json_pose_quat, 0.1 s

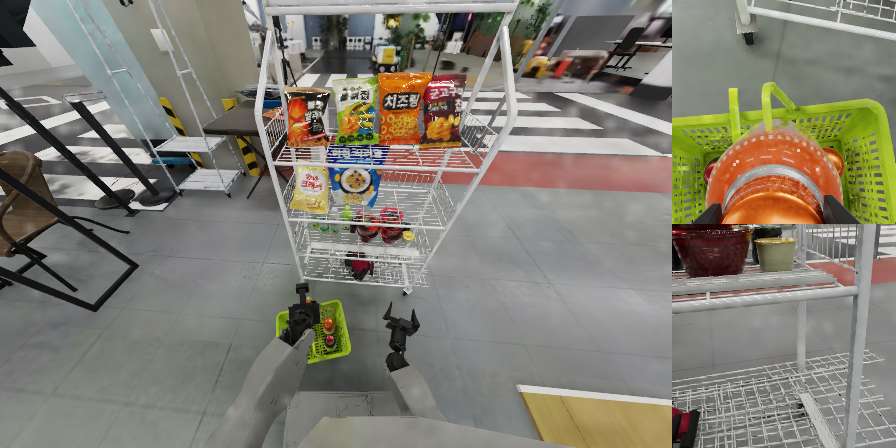R 450 -221 -495, 94 -34 1, -34 -94 -1, 89. L 421 176 -393, 60 8 -80, 13 -99 -1, 38. Base. Camera 159 61 346, 68 0 -73, 0 -100 0
{"right": {"position": [0.450, -0.221, -0.495], "rotation": [0.119, 0.693, -0.127, 0.700], "gripper": 0.089}, "left": {"position": [0.421, 0.176, -0.393], "rotation": [0.023, -0.946, -0.059, -0.319], "gripper": 0.038}, "base": [0.000, 0.000, 0.000]}

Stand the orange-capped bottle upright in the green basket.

{"right": {"gripper": 0.090}, "left": {"position": [0.413, 0.191, -0.391], "rotation": [0.019, -0.944, -0.070, -0.322], "gripper": 0.000}}
